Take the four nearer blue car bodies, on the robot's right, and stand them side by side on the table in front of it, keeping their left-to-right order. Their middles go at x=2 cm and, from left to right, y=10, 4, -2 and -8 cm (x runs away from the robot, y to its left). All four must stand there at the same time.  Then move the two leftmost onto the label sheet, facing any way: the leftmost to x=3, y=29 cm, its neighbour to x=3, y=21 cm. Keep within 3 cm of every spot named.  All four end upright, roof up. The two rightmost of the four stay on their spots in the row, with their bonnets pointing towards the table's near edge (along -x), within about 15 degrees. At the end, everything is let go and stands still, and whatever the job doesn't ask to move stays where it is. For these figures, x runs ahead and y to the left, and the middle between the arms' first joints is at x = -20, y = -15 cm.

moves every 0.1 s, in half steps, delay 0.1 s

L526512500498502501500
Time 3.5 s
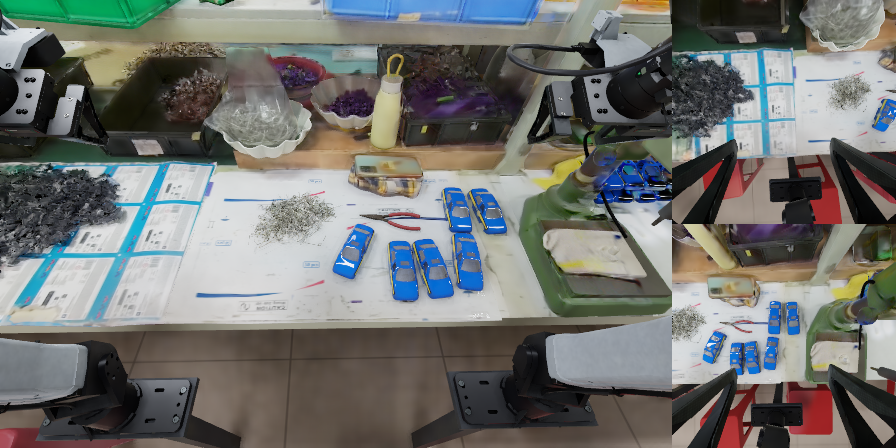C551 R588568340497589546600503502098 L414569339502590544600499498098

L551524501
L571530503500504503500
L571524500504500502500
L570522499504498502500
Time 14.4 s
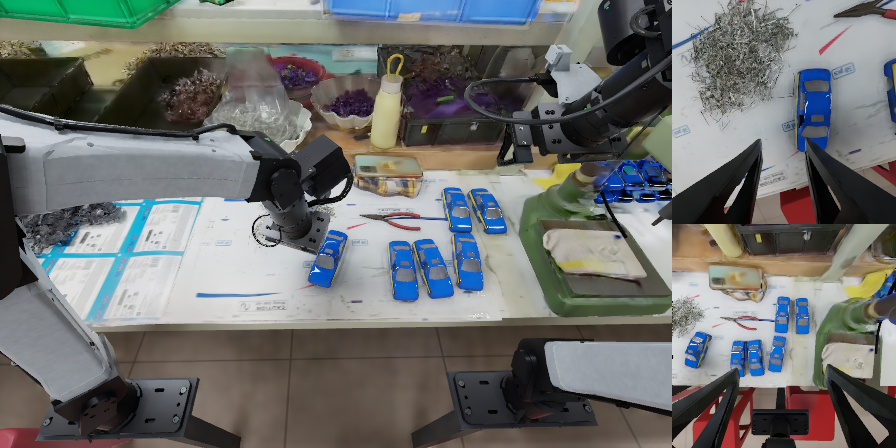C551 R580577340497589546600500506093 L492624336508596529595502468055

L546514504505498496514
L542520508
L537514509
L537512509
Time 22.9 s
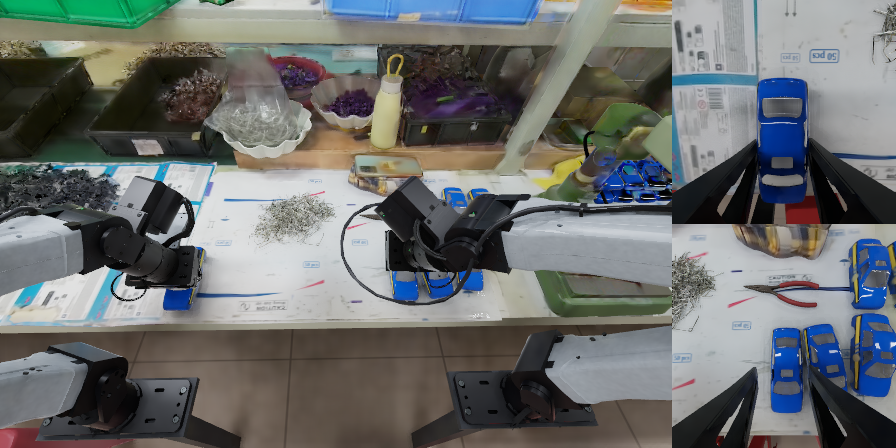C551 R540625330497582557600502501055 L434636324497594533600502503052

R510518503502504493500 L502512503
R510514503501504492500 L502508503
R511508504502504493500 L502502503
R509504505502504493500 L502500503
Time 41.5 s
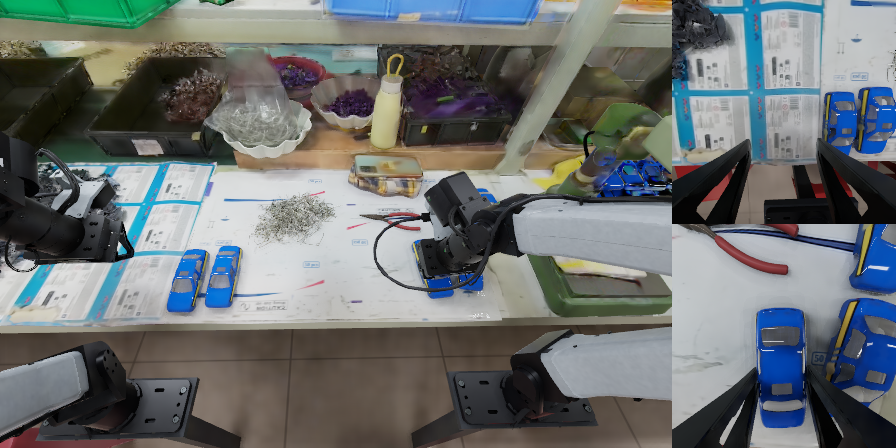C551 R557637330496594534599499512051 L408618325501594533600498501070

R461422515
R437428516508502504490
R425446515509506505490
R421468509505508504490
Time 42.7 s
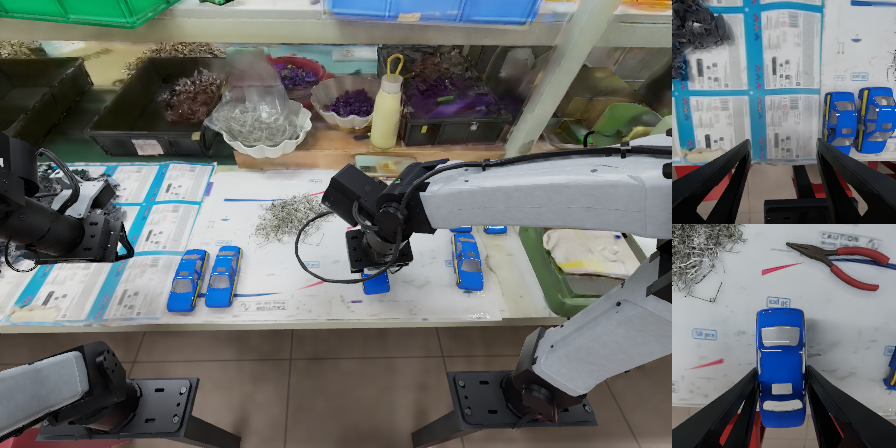C551 R522628327498594533599498512051 L408618325501594533600498501070

R419482507505512504490
R418482505505512504490
R418484505505512504490
R417484504505510504490
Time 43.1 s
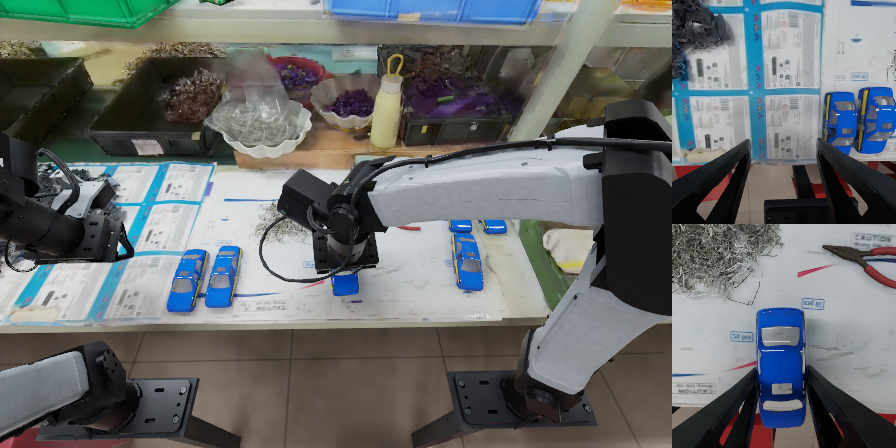C551 R509628327499594533600498509051 L408618325501594533600498501070

R417484504505510504490
R417484504505510504490
R417484504507510502490
R417484504507508502490
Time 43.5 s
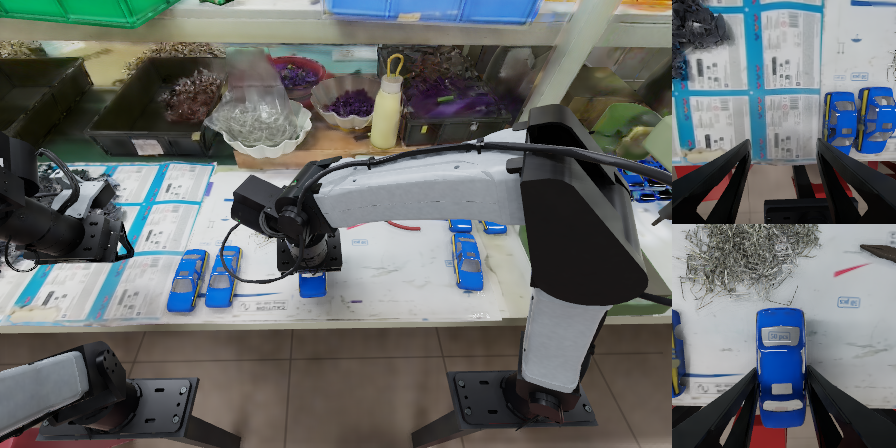C551 R494628326499594533600498507051 L408618325501594533600498501070

R415484505505508504490
R418488505505508504490
R422490505505508504490
R445492505505506504490
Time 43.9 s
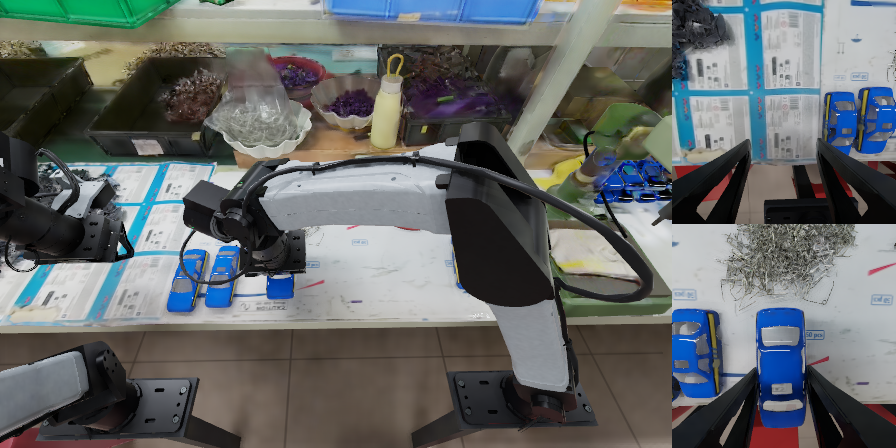C551 R481628325500594534600498505051 L408618325501594533600498501070

R459502506505506504490
R469508509506506501490
R471514508504504499490
R476514506
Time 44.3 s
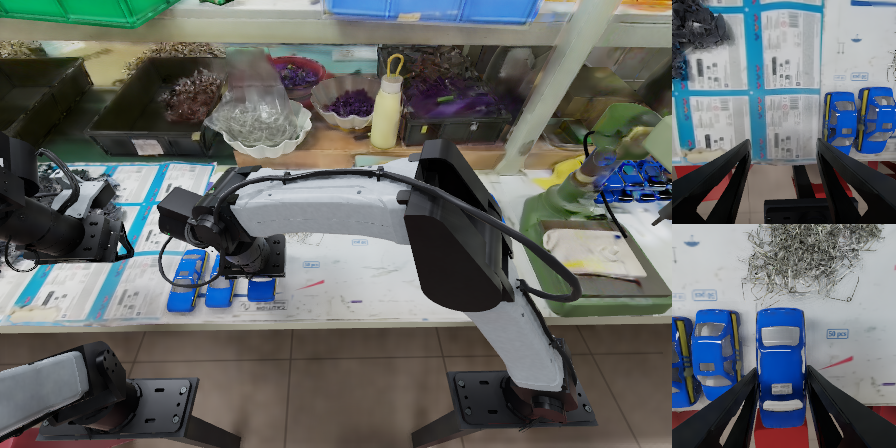C551 R473630325500594534600499502051 L408618325501594533600498501070

R486502505
R491490507
R493492508
R493500508
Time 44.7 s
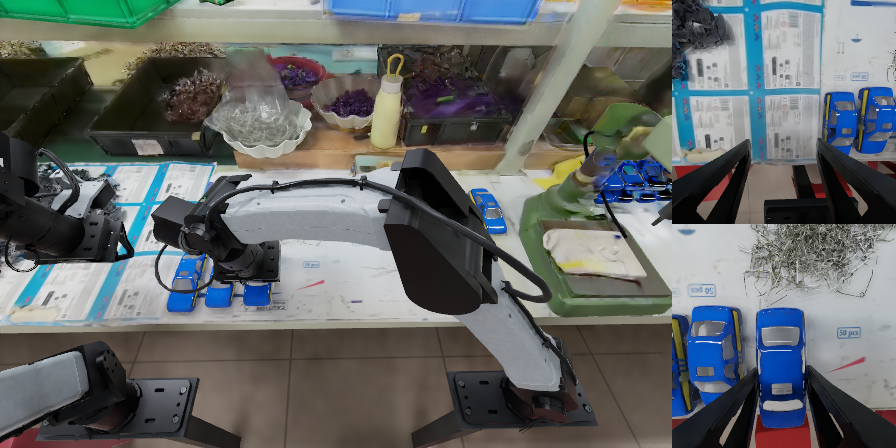C551 R471632324501594534600499502051 L408618325501594533600498501070

R496508508
R498510507
R498514507
R499516508
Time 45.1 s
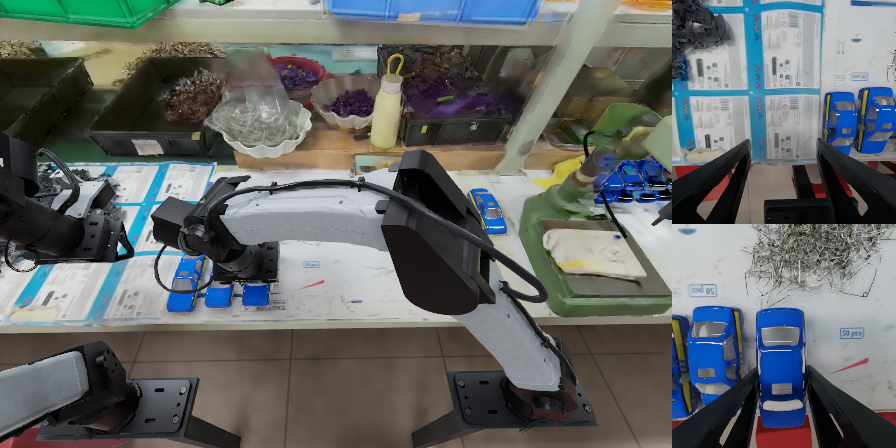C551 R471633324500594534600499502051 L408618325501595533600498501070

R502516506
R506514505
R506510505
R506508505
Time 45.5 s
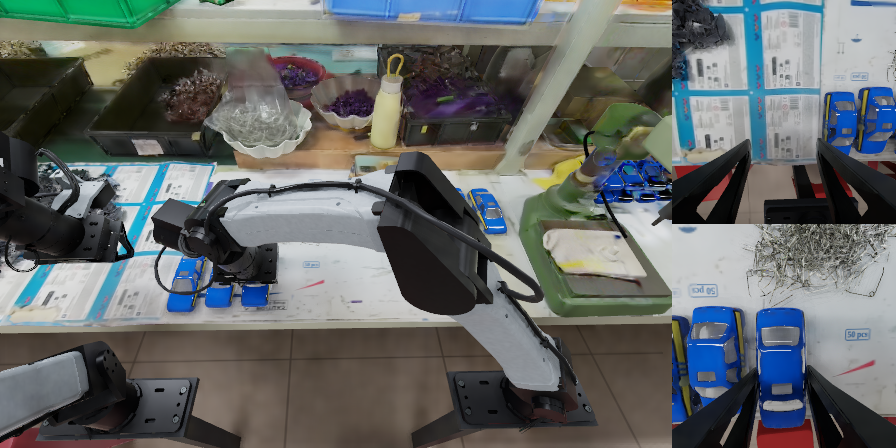C551 R470634325500594535600500502051 L408618325501595533600498501070

R504508505
R506508505
R505506504
R502502503
hold
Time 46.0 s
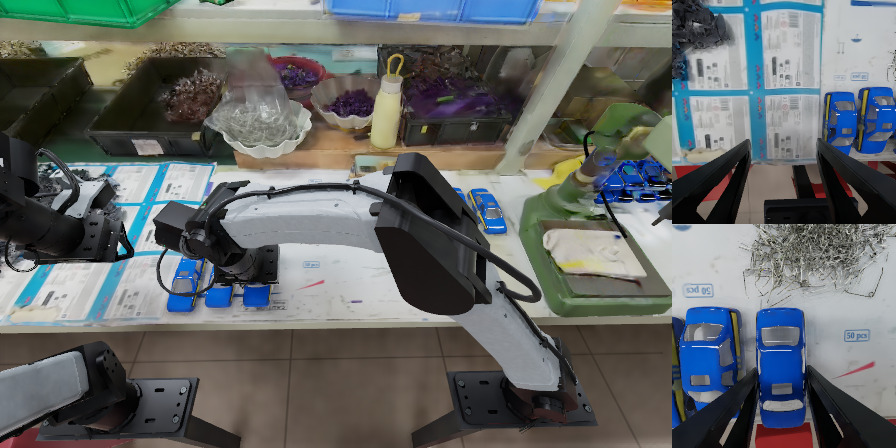C551 R471635325501594535600498502051 L408618325501595533600498501070

hold
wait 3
R500502500
R502508499
R502508499501500502514
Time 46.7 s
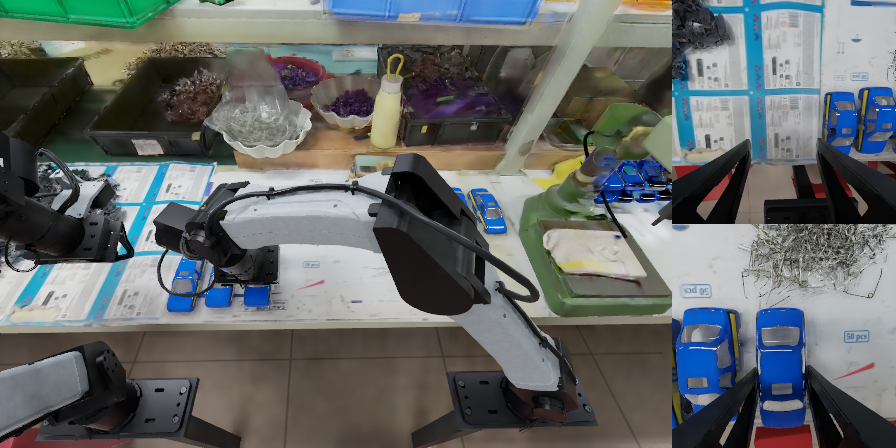C551 R471636325501593536600498502051 L408618325501595533600498501070

R504506499500500500513
R504500499500500500510
hold
hold
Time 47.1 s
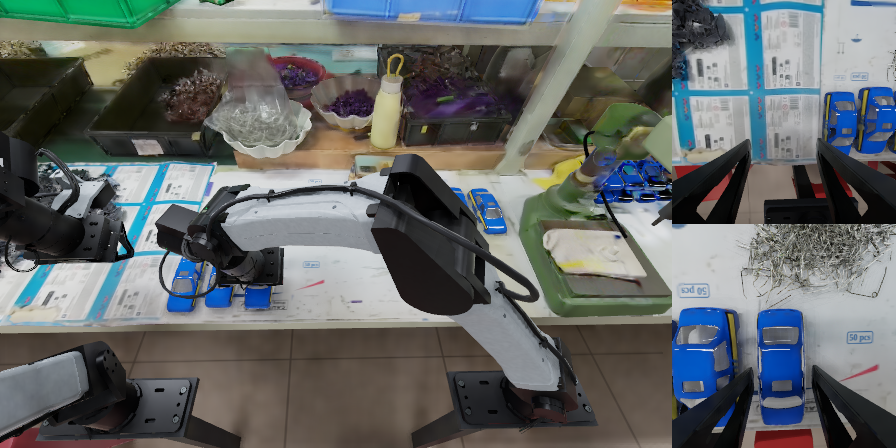C551 R471637325501593536600498502063 L408618325501595533600498501070

hold
R497484500
R493468501
R492430503
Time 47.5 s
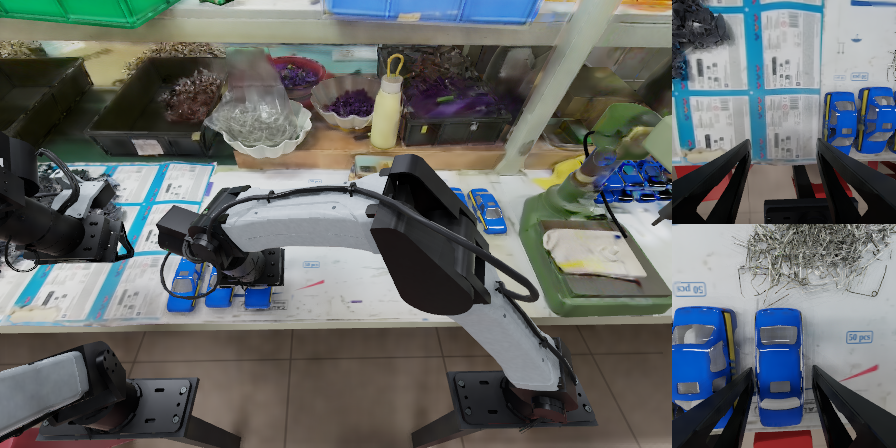C551 R471637325502593536600497502063 L408618325501595533600498501070

R489398506
R511400507502500509500
R534414511502502509500
R566436510501502507500
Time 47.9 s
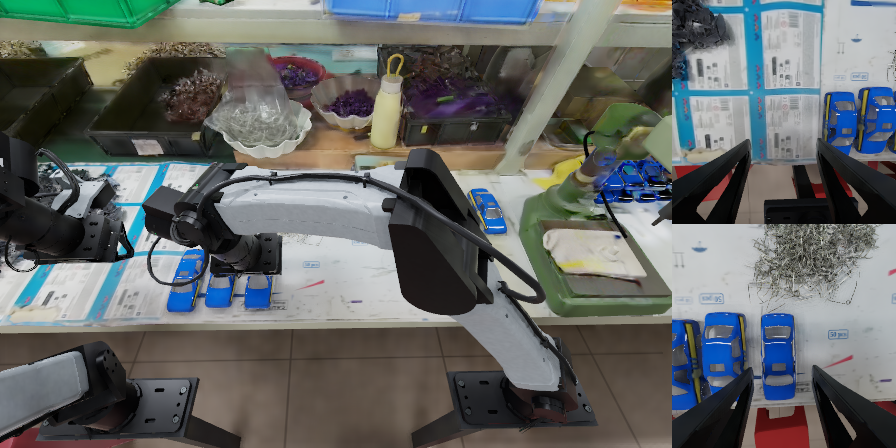C551 R472627325503593536600496502063 L408618325501595533600498501070

R581452513
R589468517
R587478514500500503500
R587480511
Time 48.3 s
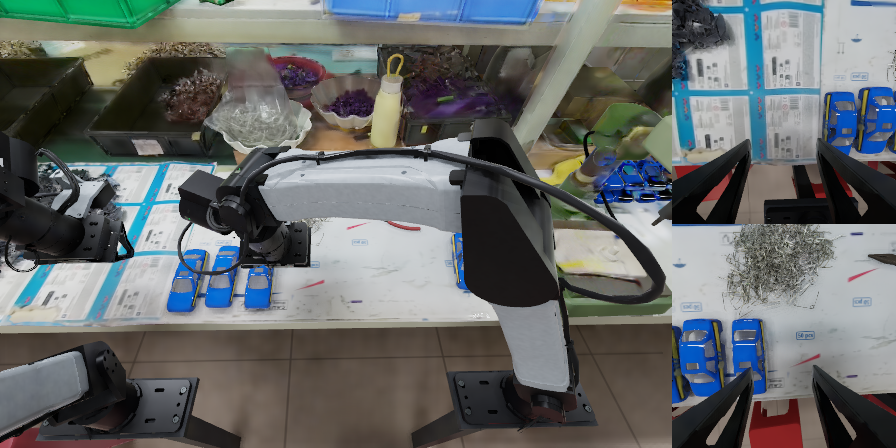C551 R486623326503593536600497499063 L408618325501595533600498501070

R584480511498500504500
R584480511499500506505
R583480512499502506505
R583484509
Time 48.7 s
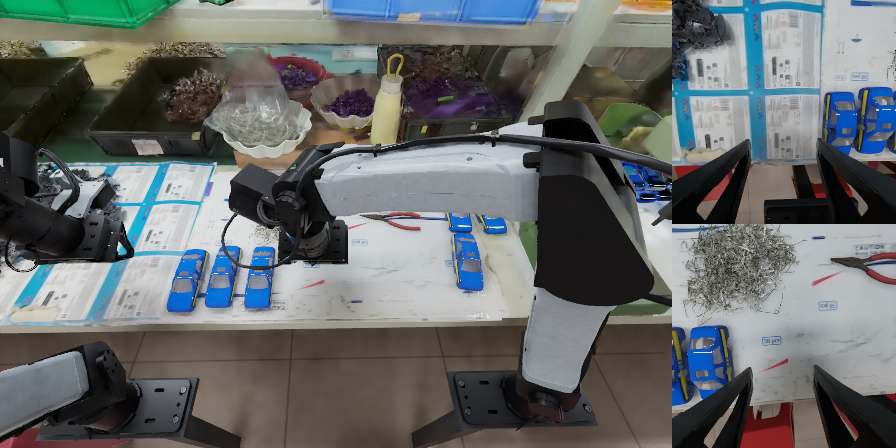C551 R501622328504593536600497497066 L408618325501595533600498501070

R582486507
R583488506498500504500
R582488507
R579490507498500504500
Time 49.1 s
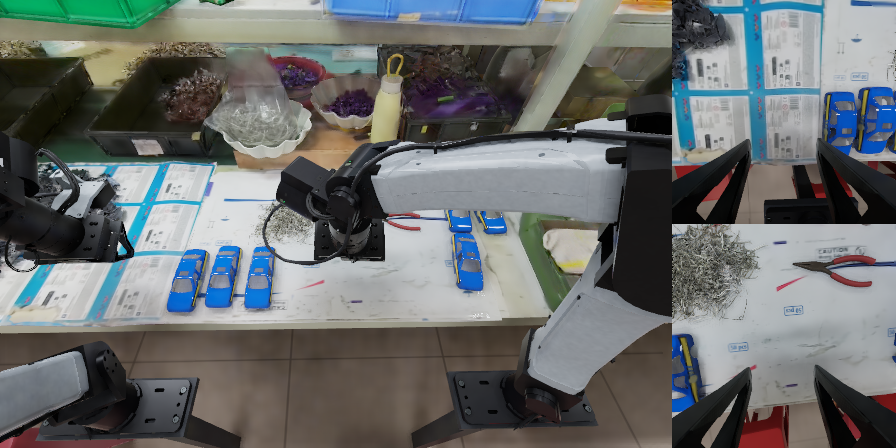C551 R515622329505593536600497494067 L408618325501595533600498501070

R581490506
R581492506496498505505
R581492506498498507505
R578494505499498506500
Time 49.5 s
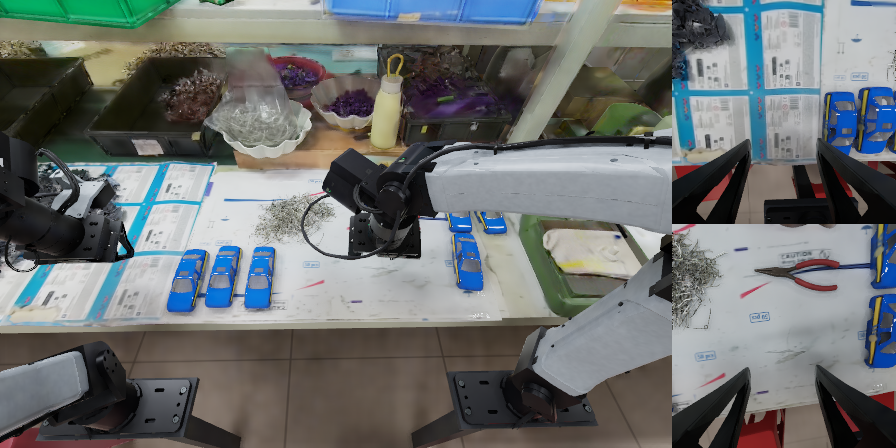C551 R530622330506593536599497490071 L408618325501595533600498501070

R576494504498496504500
R576494504498494504500
R578496505498494504500
R576496504498494504500
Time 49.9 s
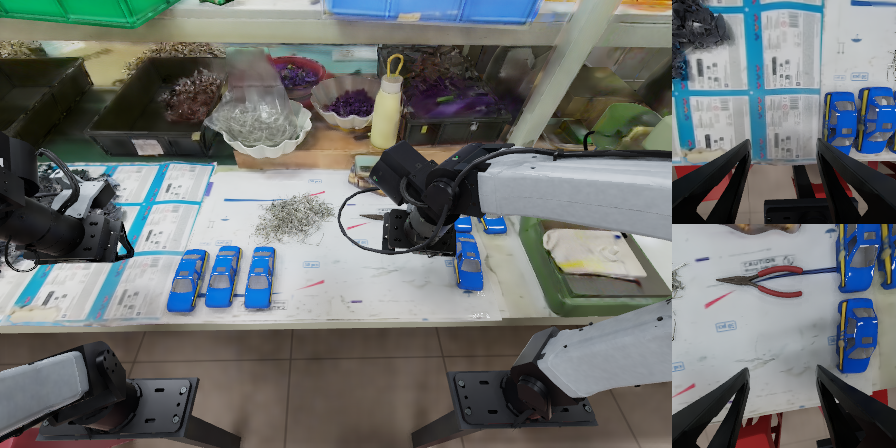C551 R545622332507593536599497487072 L408618325501595533600498501070

R575498505498492504500
R574498504498492504505
R574498504498490504505
R568498503498490504500
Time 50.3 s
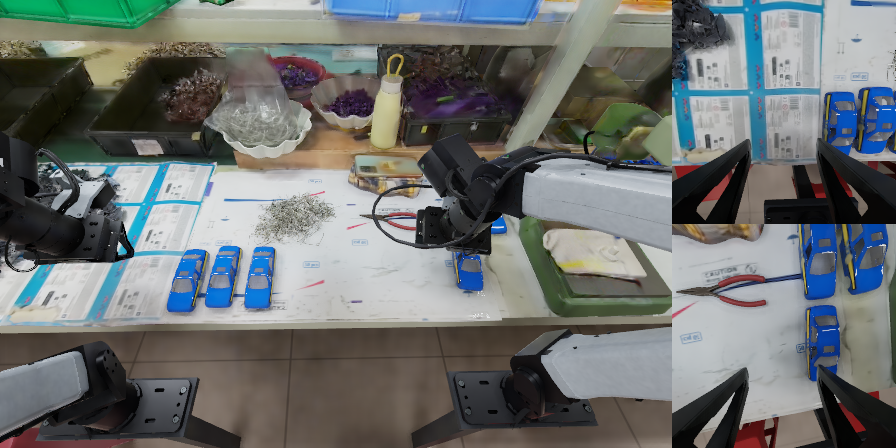C551 R560622333508593535599497484075 L408618325501595533600498501070

R558500503499488506500
R537500502499488506500
R527502499499486506500
R521504501499488506500
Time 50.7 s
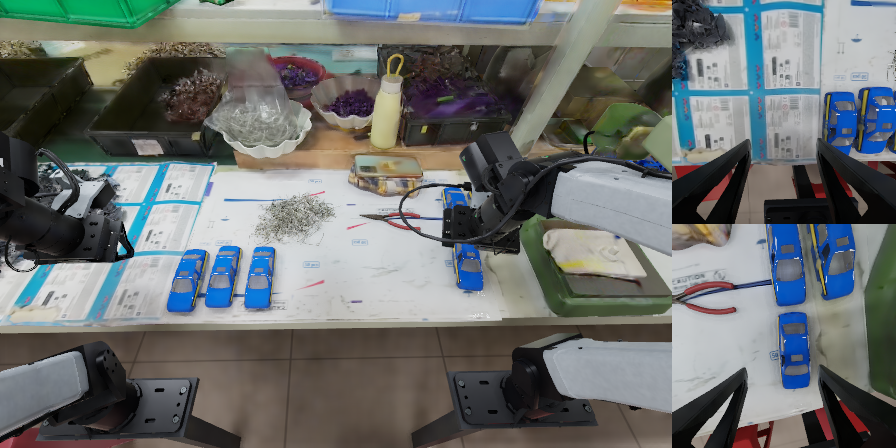C551 R570623334509594534599497483076 L408618325501595533600498501070

R521504501499490506500
R508500501502490506500
R503504500502492506500
R503506500502492506500
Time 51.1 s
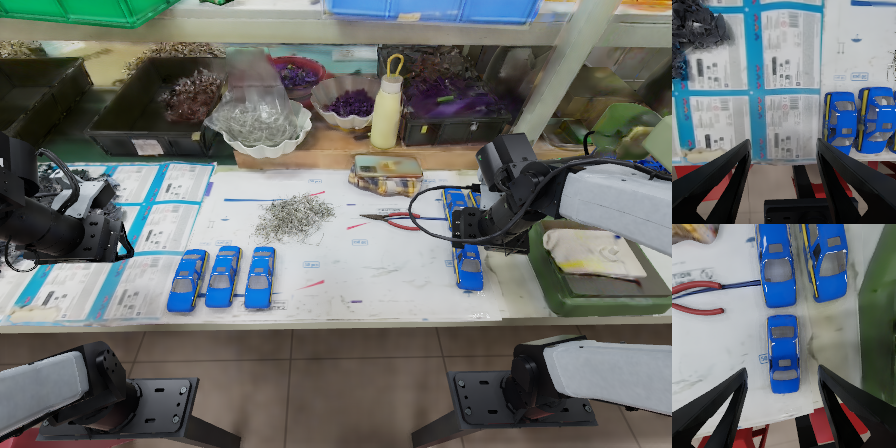C551 R575624334508594534599497485076 L408618325501595533600498501070

R506508501501494507500
R503506500501494507500
R497508500502494506500
R496512498501494504500
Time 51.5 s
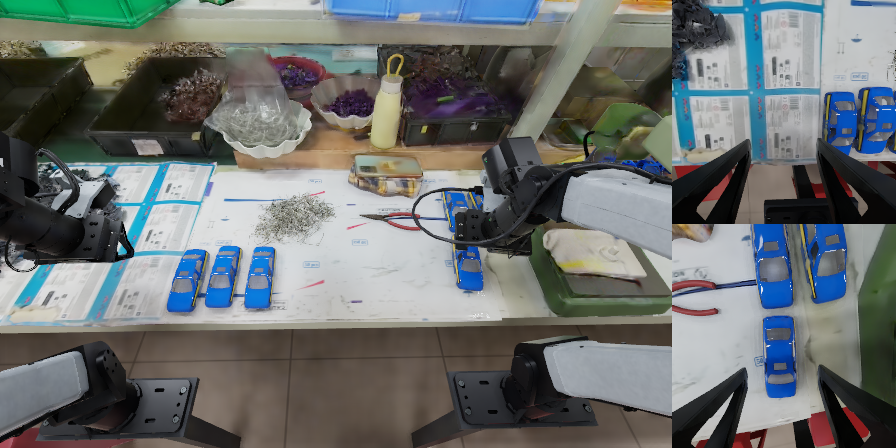C551 R576626334507594535599498486076 L408618325501595533600498501070

R496510498499496506500
R494504499499496506500
R496502501499496506500
R494502499499496506500
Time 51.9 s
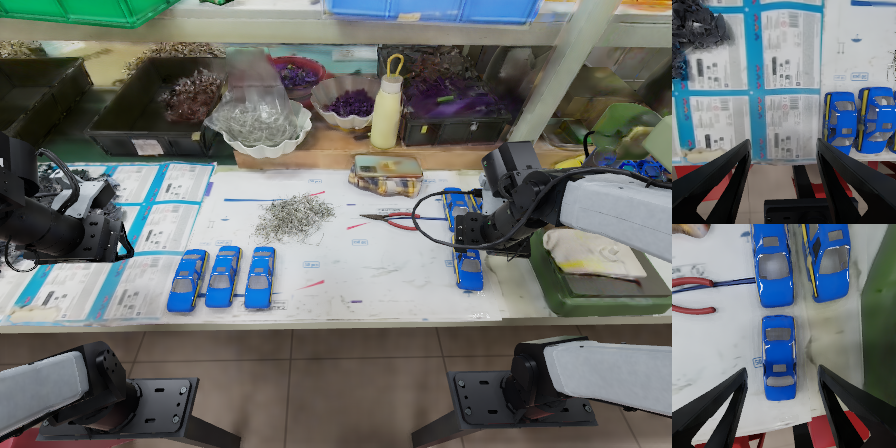C551 R576627334507593535599498486076 L408618325501595533600498501070

R494502499499496506500
R494502499499496506500
R494502499
R496500501
hold
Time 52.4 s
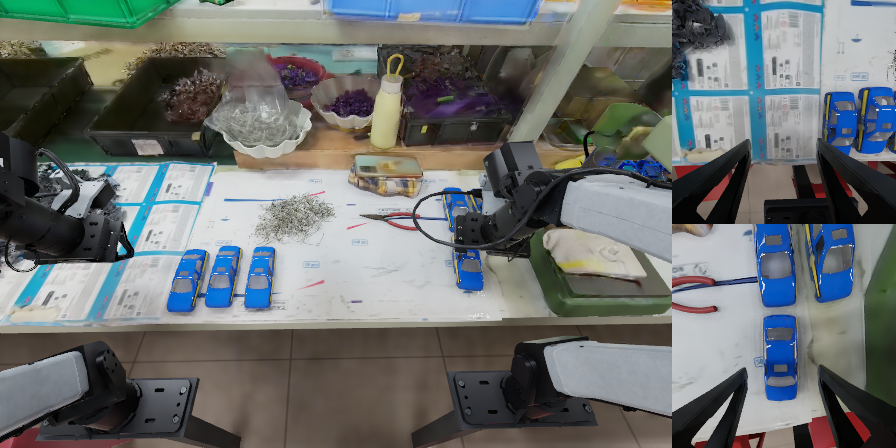C551 R576628334505594535599499488076 L408618325501595533600498501070

hold
hold
hold
hold
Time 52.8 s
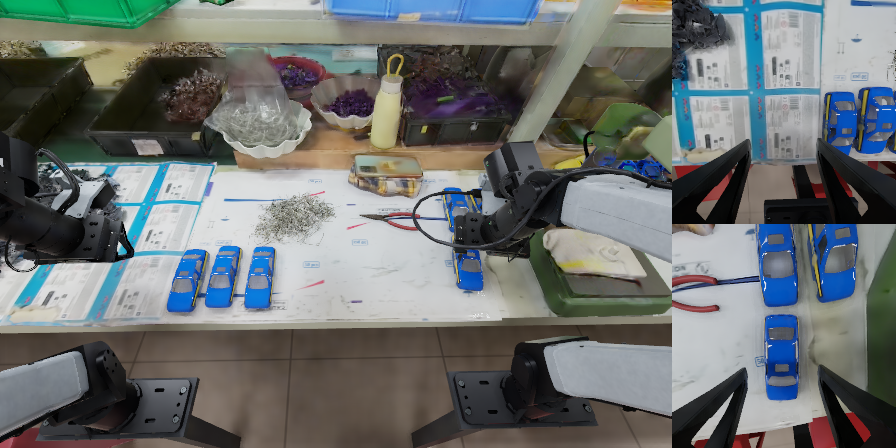C551 R576628334504594535599500488076 L408618325501595533600498501070

R500516500
R497528500
R497530492
R495528491
R495524496
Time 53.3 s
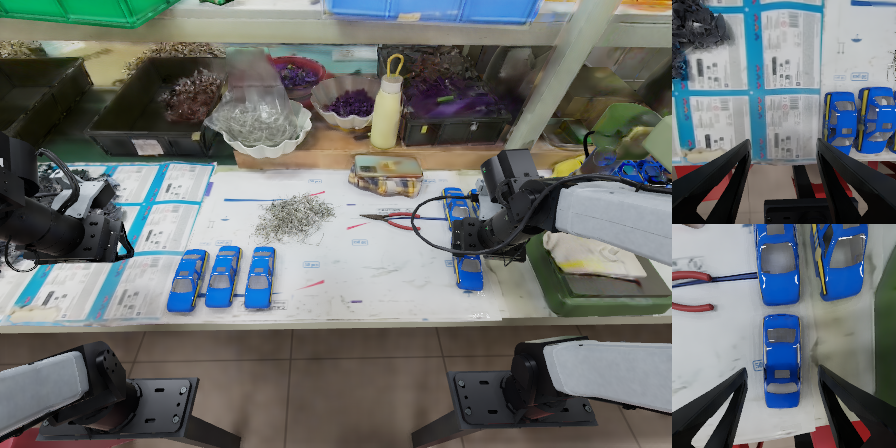C551 R576631334504593535599500488076 L408618325501595533600498501070

R496524495
R496522495
R496520495
R496518495
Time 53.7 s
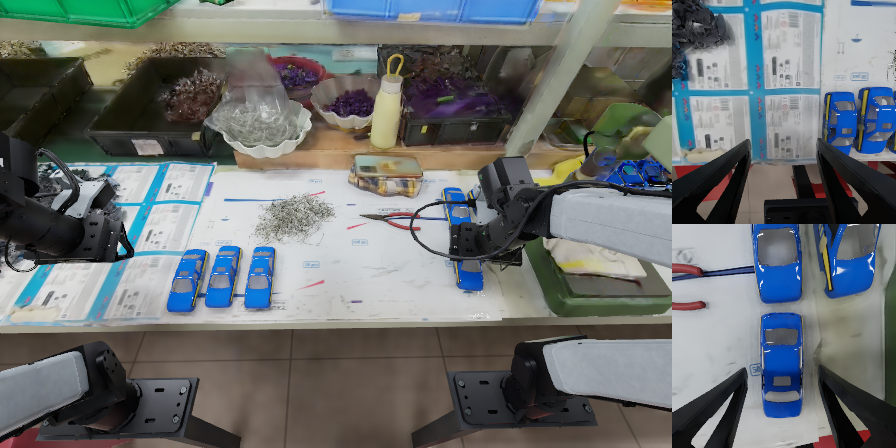C551 R576634334504593535599500488076 L408618325501595533600498501070

R496518495
R496518495
R496512495
R496508495
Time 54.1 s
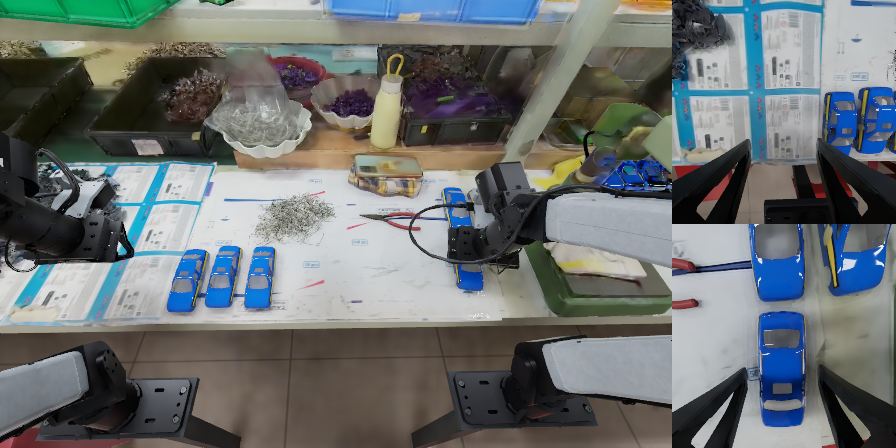C551 R576637334504593535599500488076 L408618325501595533600498501070

R496504498
R496504498
R496502498
R498502497
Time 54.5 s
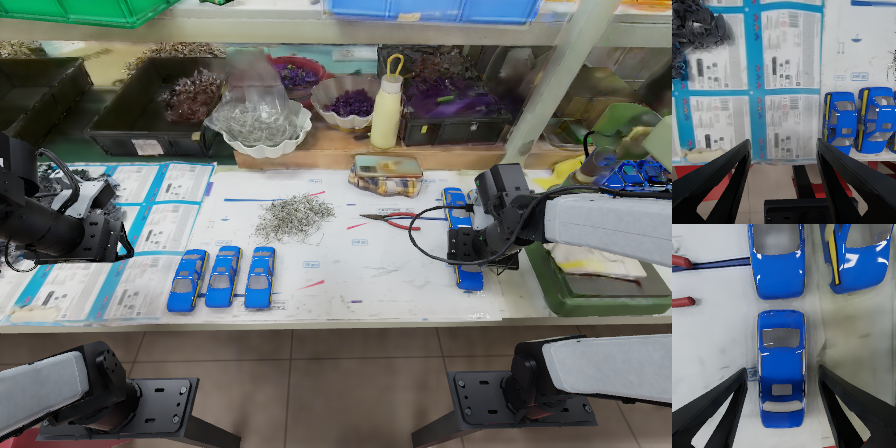C551 R576637334504594535599500488076 L408618325501595533600498501070

R498502497
R498502497
hold
hold
hold
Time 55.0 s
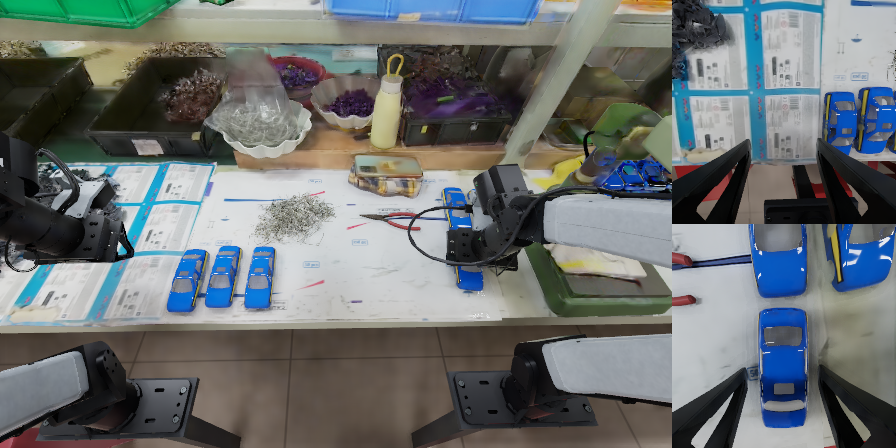C551 R575638334504594535599500488076 L408618325501595533600498501070

hold
R500500500500502500460
R500500500500502500460
R500500500500502500471
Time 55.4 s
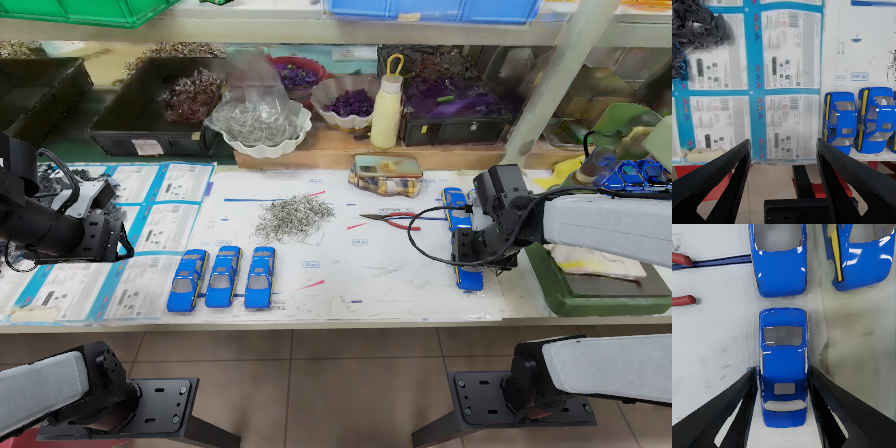C551 R575638334504594535599500487054 L408618325501595533600498501070

R500500500500500500476
R500500500500500500476
R502500499500500500476
R501486507
R499472516
R484446515
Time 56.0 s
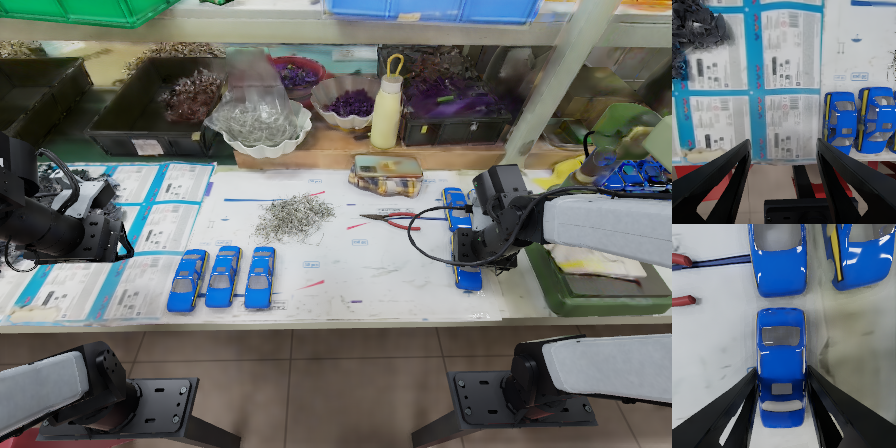C551 R575638333504594534599500487052 L408618325501595533600498501070

R468424517
R471430525510500500490
R458442525514502502490
R443458514513504500490
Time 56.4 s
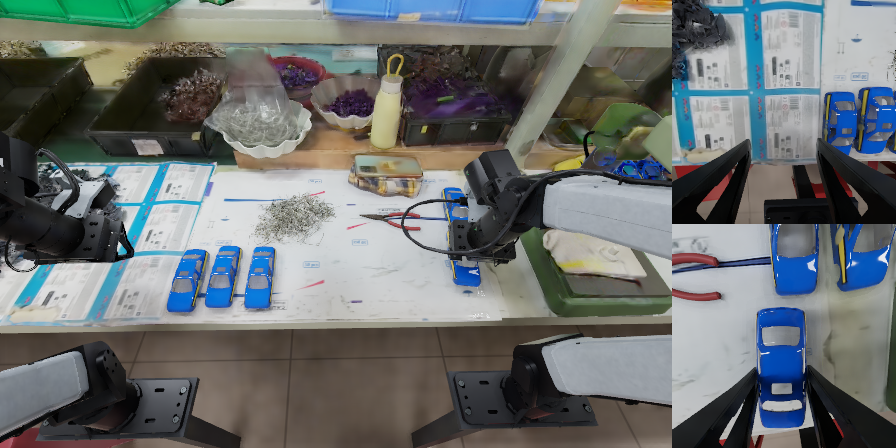C551 R571631333504595530599499490052 L408618325501595533600498501070

R427466506510502500490
R423470509508506501490
R423474509508508501490
R423478509508508501490
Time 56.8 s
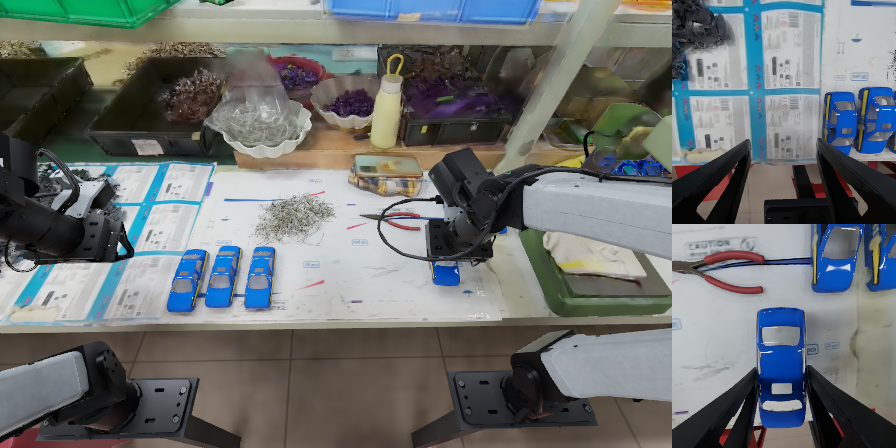C551 R558629332503595532600499494052 L408618325501595533600498501070

R422478507508508501490
R422478507508508501490
R421478509507506502490
R421478509507506502490
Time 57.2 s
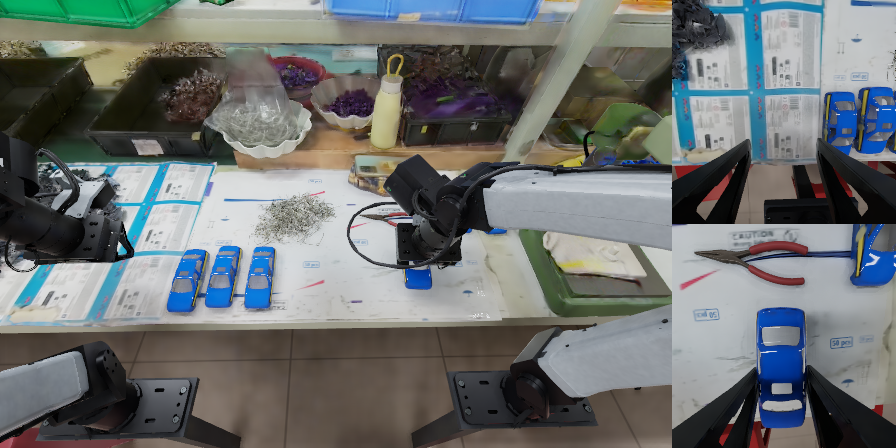C551 R544629330503595532600498496052 L408618325501595533600498501070

R418478508507506502490
R417478507508504504490
R417480507508504504490
R415480505507502502490
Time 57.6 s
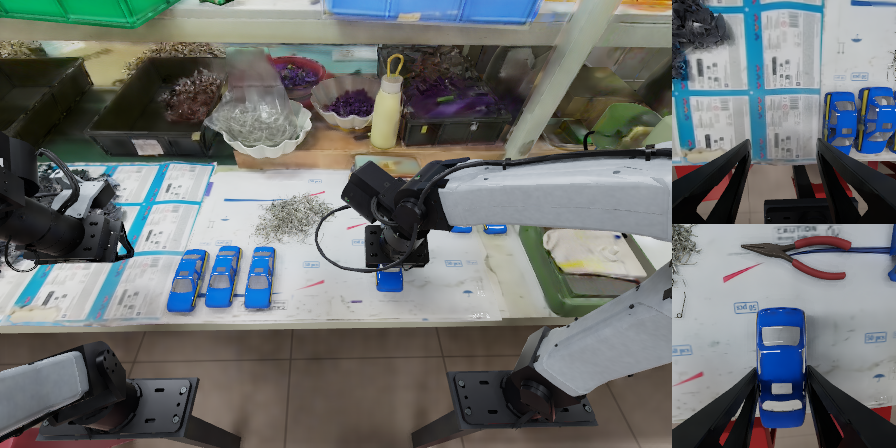C551 R531629328502595532600498497052 L408618325501595533600498501070

R415480505507502502490
R414480506507502502490
R414480506507502502490 L526504500
R412482505507502502490 L550510499
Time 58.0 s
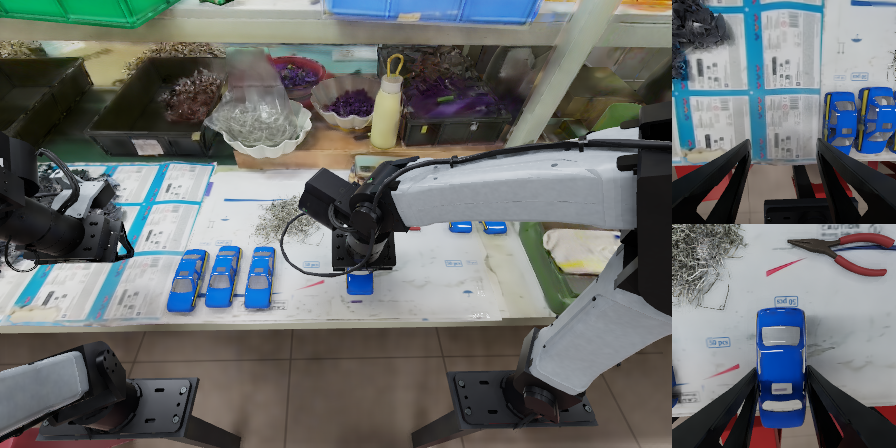C551 R517628327502594533600498500052 L408618325501595533600498501070

R414482504507502502490 L569514497
R412482505508502504490 L572518495
R412484505508502504490 L569520494500490500496
R413486502507502502490 L568522493500488500500
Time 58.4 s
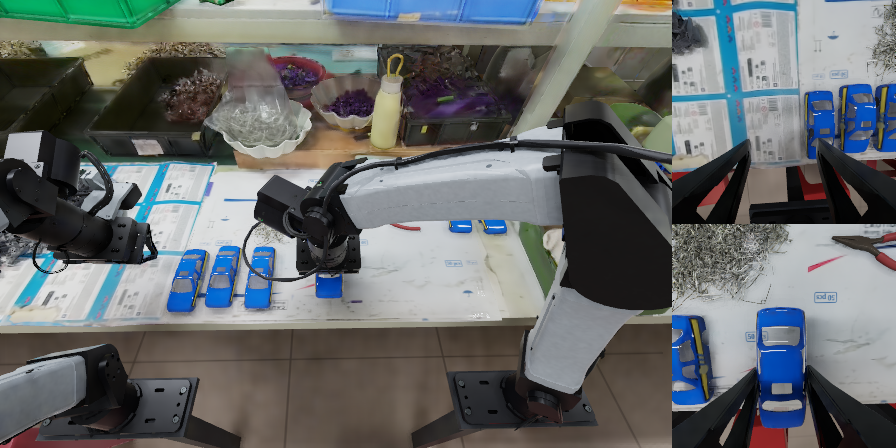C551 R502628325501594533600499501052 L419620325503594533600498497069

R424502503507502502490 L558522493500488500500
R437512506507502502490 L546520494500486500500
R456516509506502501490 L532516495498488501500
R470504511507502502490 L526520495498490501500
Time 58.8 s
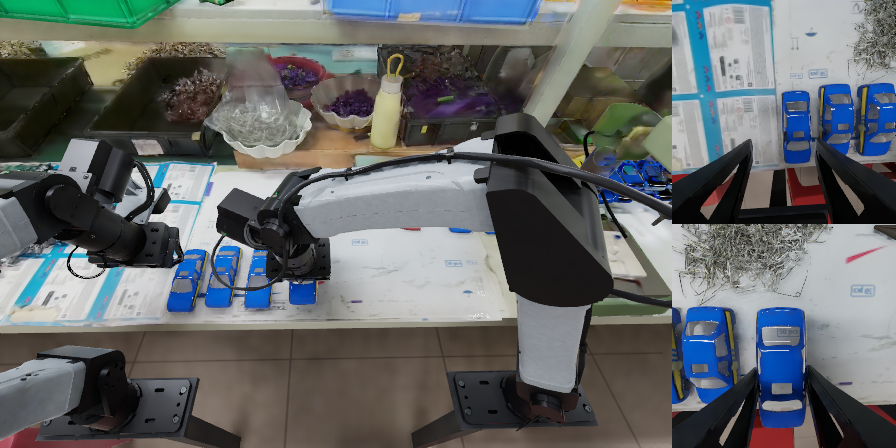C551 R492631324502594533600497502052 L429622325502594533600499498066

R478490514506502505490 L522524496498492501500
R481482515506502505490 L518524494498494501500
R482490516506502505490 L512524493497494502500
R484498515508500504490 L509524493
